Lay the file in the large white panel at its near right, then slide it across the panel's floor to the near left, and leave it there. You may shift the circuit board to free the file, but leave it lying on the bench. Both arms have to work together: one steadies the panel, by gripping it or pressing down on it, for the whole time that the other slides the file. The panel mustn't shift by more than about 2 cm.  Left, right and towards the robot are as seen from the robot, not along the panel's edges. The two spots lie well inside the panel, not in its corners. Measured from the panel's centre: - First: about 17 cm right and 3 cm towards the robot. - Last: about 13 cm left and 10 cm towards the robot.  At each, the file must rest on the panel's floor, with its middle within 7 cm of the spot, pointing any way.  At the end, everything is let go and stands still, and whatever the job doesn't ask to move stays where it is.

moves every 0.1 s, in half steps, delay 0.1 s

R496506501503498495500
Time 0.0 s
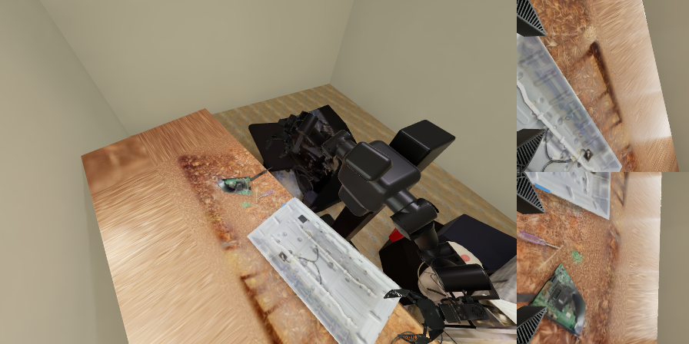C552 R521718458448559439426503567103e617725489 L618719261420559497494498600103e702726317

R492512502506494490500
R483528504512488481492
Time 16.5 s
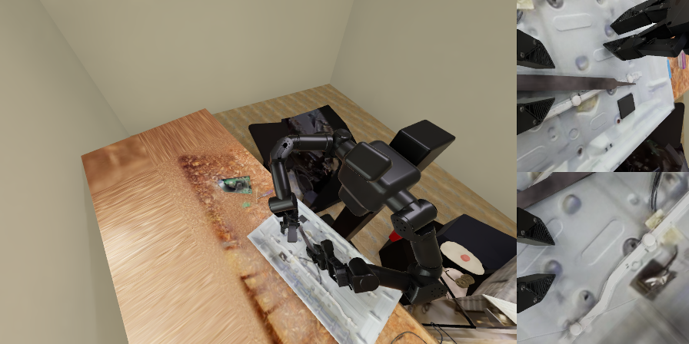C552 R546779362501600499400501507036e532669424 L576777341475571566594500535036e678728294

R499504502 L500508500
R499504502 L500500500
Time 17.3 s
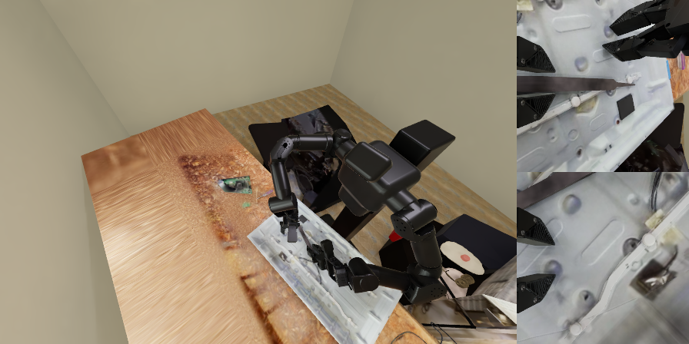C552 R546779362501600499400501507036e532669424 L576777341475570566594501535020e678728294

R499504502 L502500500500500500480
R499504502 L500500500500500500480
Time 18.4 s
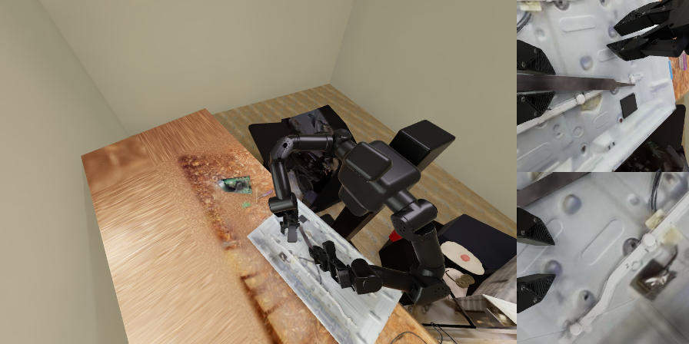C552 R546779362501600499400501507036e532669424 L579776337473571565593501538020e683725294

R499504502 L560506450497488497490
R499504502 L563504454499490496490
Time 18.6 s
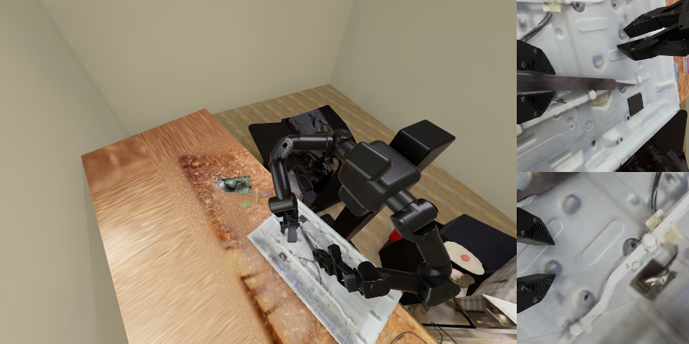C552 R546779362501600499400501507036e532669424 L585776332470572563591501542020e689721294

R499504502 L562504452500490498490
R499504502 L562504452498488499490
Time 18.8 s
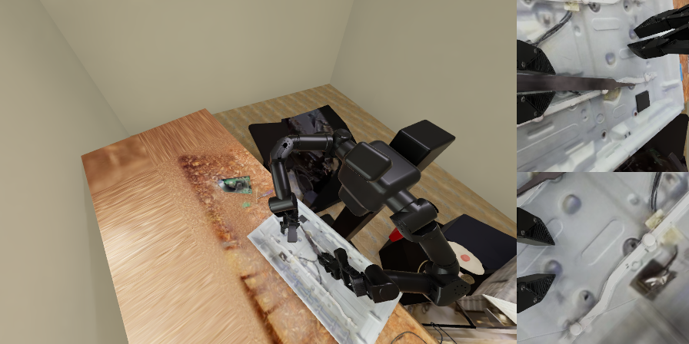C552 R546779362501600499400501507036e532669424 L590776327468572562589501545020e696717295

R499504502 L564506451499488496490
R499504502 L563506454499488496490
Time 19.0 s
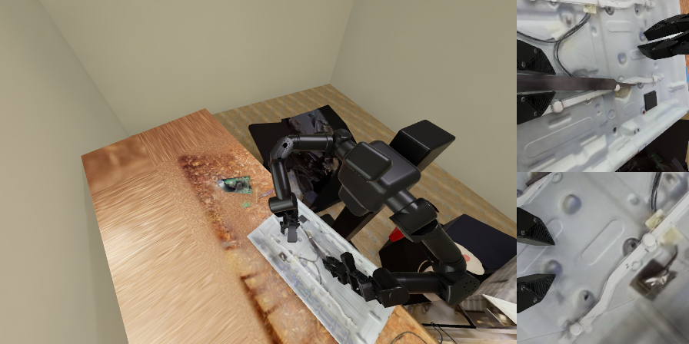C552 R546779362501600499400501507036e532669424 L596776322466573560587501548020e702714298

R499504502 L560506452499488496490
R499504502 L562504452499488496490
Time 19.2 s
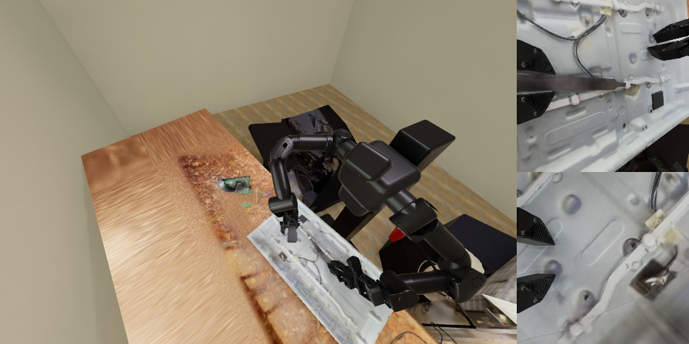C552 R546779362501600499400501507036e532669424 L602776317464573558586501552020e707711301

R499504502 L562504450500488498490
R499504502 L560504452500488498490
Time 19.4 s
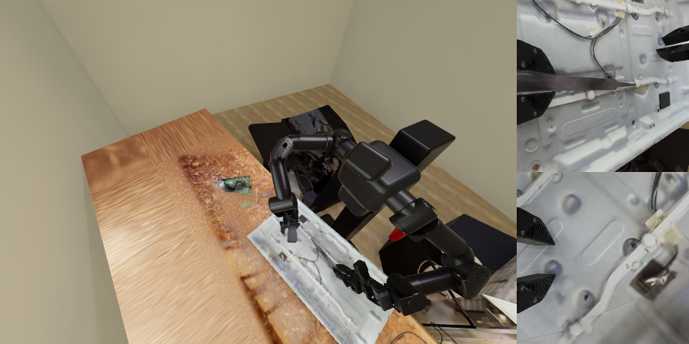C552 R546779362501600499400501507036e532669424 L606777313463574556584501554020e710710303

R499504502 L560504452499486496490
R499504502 L560502450500486498490
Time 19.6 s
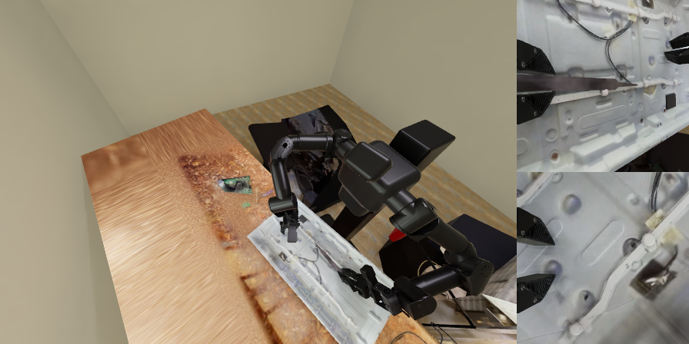C552 R546779362501600499400501507036e532669424 L613777307460574554581501559020e714707308

R499504502 L560502450500488498490
R499504502 L558502449500488498490
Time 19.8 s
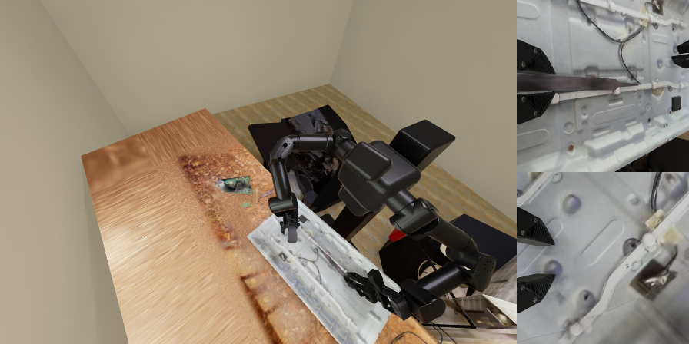C552 R546779362501600499400501507036e532669424 L617777303459574553579501561020e716706310

R499504502 L546502460500490498490
R499504502 L534502471500492498490
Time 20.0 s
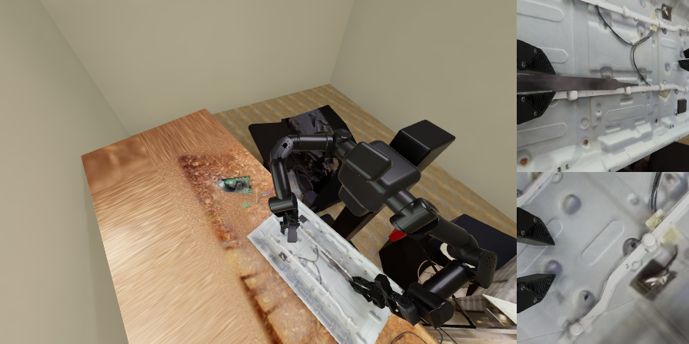C552 R546779362501600499400501507036e532669424 L623777298457575551577500564020e717705313

R499504502 L517500486
R499504502 L507500494
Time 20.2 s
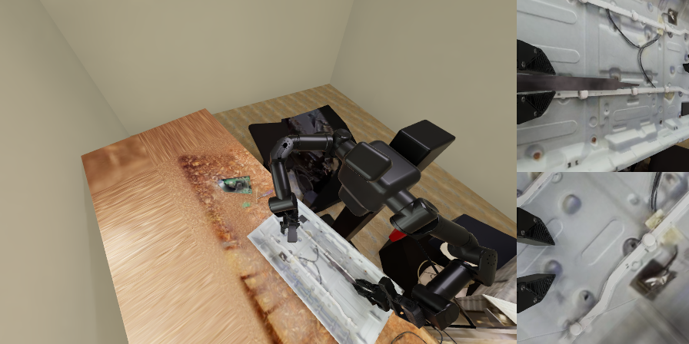C552 R546779362501600499400501507036e532669424 L626777295456575550575500566020e718704314

R499504502
R499504502
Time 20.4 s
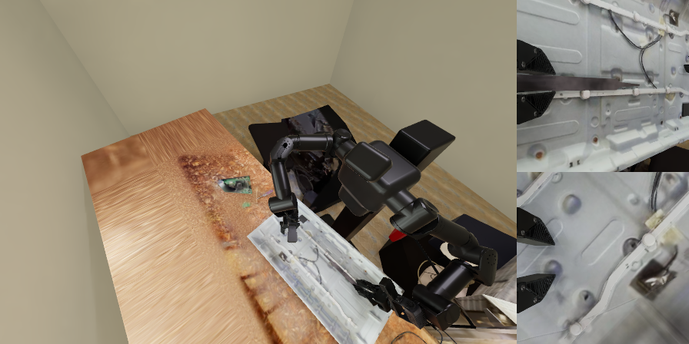C552 R546779362501600499400501507036e532669424 L626777295456575550575500566020e718704314

R499504502
R499504502
R499504502
R499504502
R499504502 L500500502500500500517
R499504502 L500500502500500500517
R499504502 L500500500500500500515
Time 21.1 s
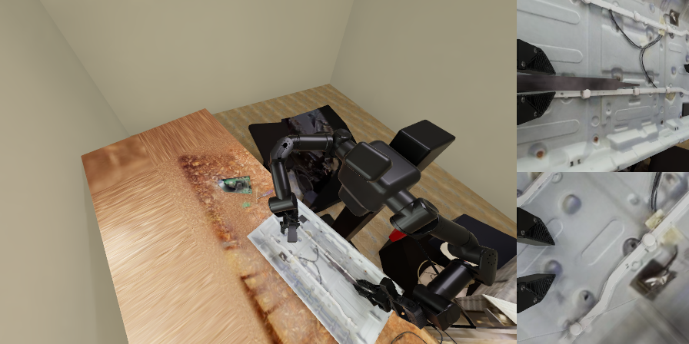C552 R546779362501600499400501507036e532669424 L626777296456575550575500566030e718704314

R499504502 L500500500500500500507
R499504502
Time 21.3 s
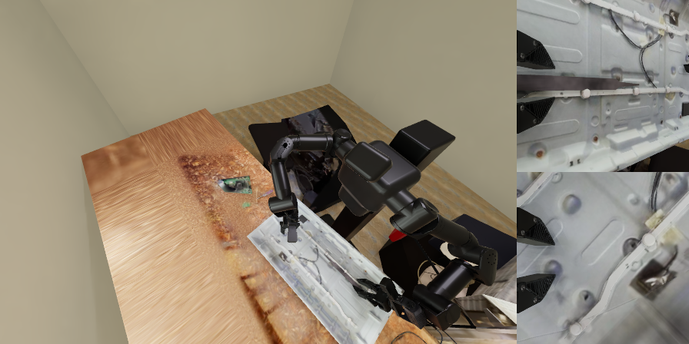C552 R546779362501600499400501507036e532669424 L626777296456575550575500566035e719704314

R499504502
R499504502
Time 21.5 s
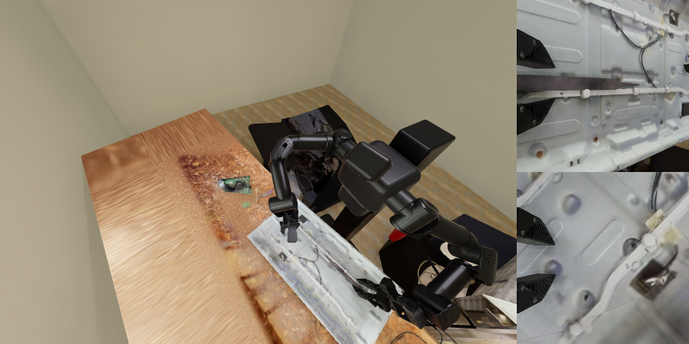C552 R546779362501600499400501507036e532669424 L626777296456575550575500566037e719704314

R499504502
R499494502 L500490500
R499484502 L500480500
R496454507 L502454491
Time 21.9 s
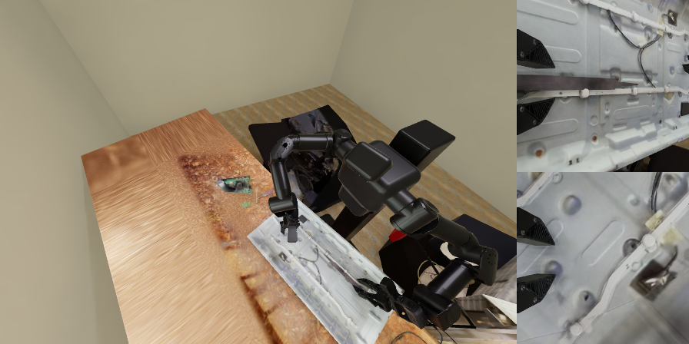C552 R546778362501600499400501507036e532668424 L626775296456575550575500566037e719703315

R490430511 L507434486
R482422513 L511430477
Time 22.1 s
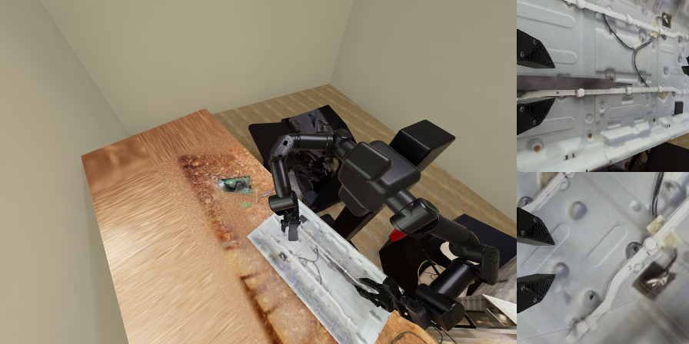C552 R546771363502600500400502507036e531664426 L626768294456575550575500566037e720702315

R482424519 L514432472
R485444516 L511452477
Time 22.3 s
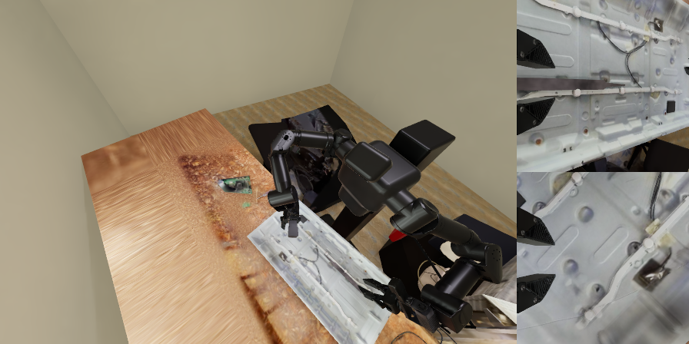C552 R545764365501600500400502507036e531660429 L628761292456575550575500566037e720700315

R488464509 L506470484
R493484506 L502486493
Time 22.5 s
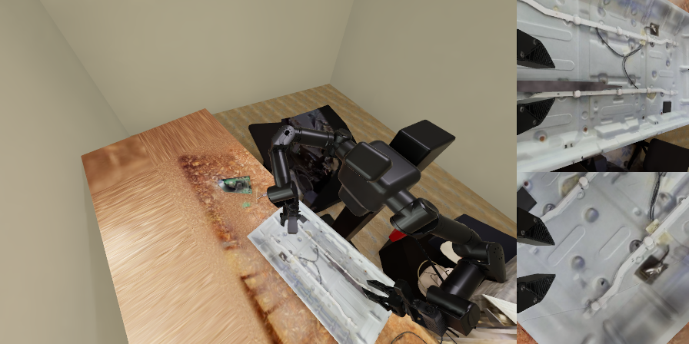C552 R544761366501600499400501507036e532657430 L629758290456575550575500566037e721700315

R496494501 L499496496
hold
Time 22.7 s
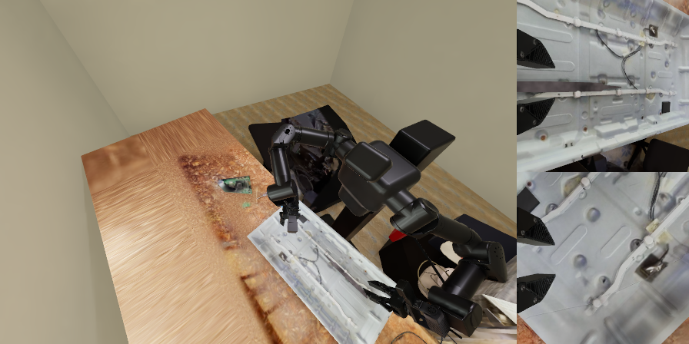C552 R543759366501600499400501507036e532656431 L629757290456575550575500566037e721699315

hold
hold
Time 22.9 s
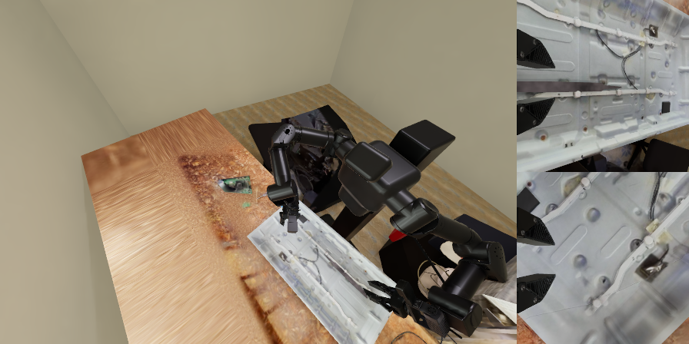C552 R543759366501600499400501507036e532656431 L629757290456575550575500566037e721699315

hold
hold
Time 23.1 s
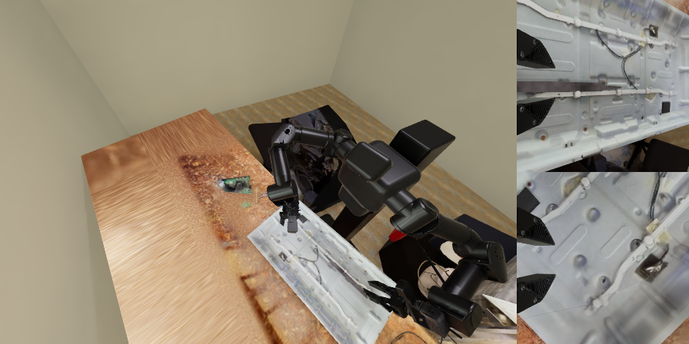C552 R543759366501600499400501507036e532656431 L629757290456575550575500566037e721699315

hold
hold
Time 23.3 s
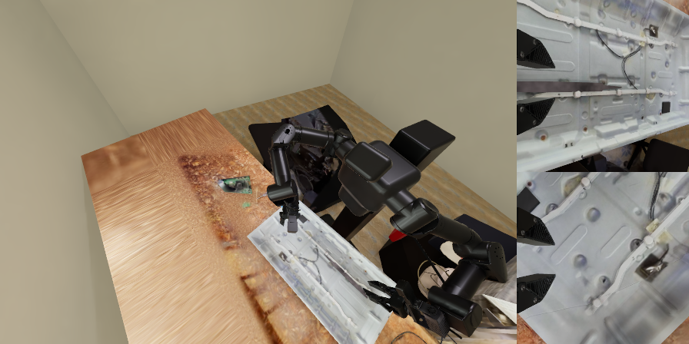C552 R543759366500600499400501507036e532656431 L629757290456575550575500566037e721699315

hold
hold
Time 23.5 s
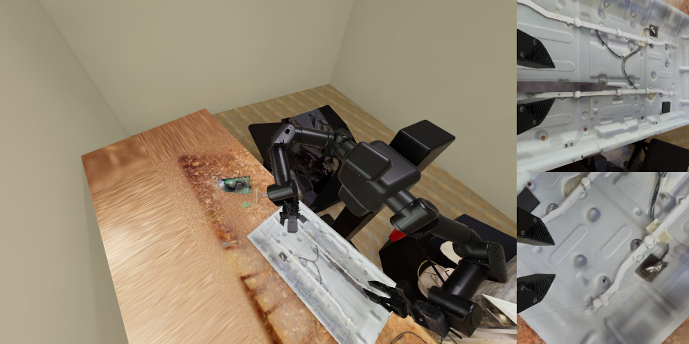C552 R543759366501600499400501507036e532656431 L629757290456575550575500566037e721699314

hold
hold
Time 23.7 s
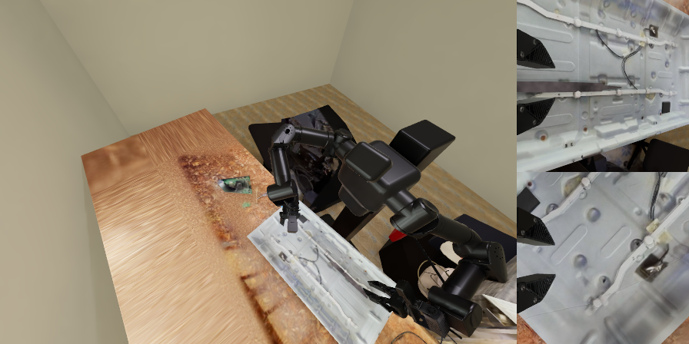C552 R543759366501600499400501507036e532656431 L629757290456575550575500566037e721699314

hold
hold
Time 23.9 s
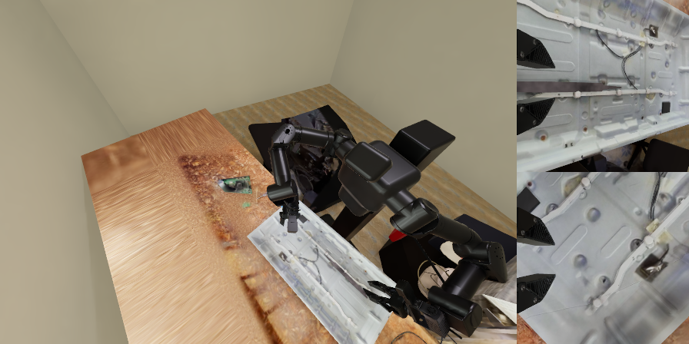C552 R543759366501600499400501507036e532656431 L629757290456575550575500566037e721699314

done
